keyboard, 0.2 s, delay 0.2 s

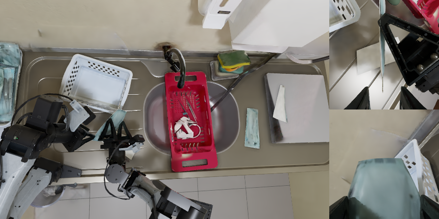R -23 835 109, -6 3 100, 59 81 1, 70. L -111 792 69, 61 79 7, 62 -42 -66, 32. Camera 979, 18 97 19, 98 -18 0

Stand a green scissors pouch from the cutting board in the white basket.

R> x6 L> d4 f8 s1 x15
